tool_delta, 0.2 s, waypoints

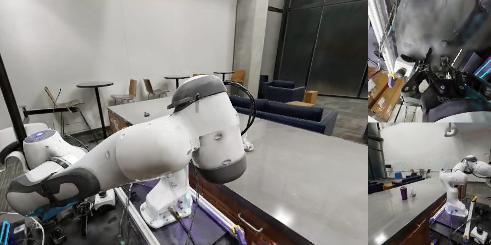R -427 517 482, -13 98 16, -68 3 -73, 57. Camera 618, -1 34 94, 100 2 0

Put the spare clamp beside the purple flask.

R498531508496500499501
